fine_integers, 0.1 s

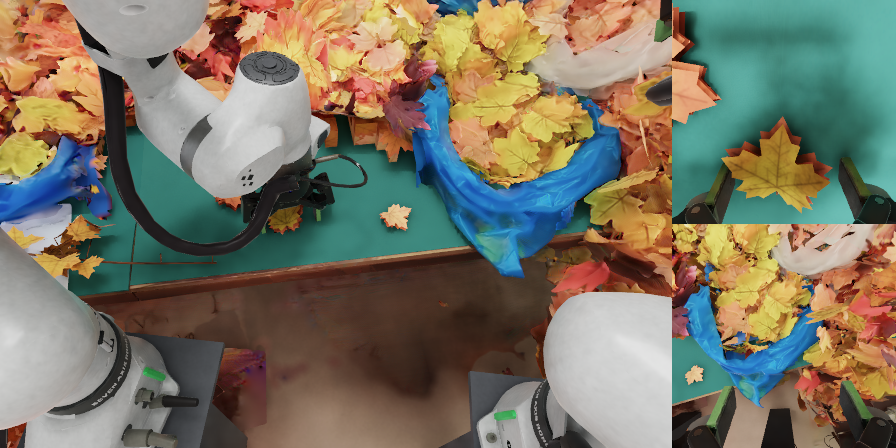R 347 -358 401, 49 -1 -87, 2 -100 2, 86. L 305 99 3, 1 -1 -100, 37 -93 1, 86. Camera -119 -9 703, 52 3 -85, 11 -99 3
34669,-35764,40089,30261,369,7835,8560,30526,9900,261,30774,5855,107,8560

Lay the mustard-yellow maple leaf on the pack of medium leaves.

34669,-35764,40089,30262,368,7836,8560,30620,9145,182,30828,5997,1,8560
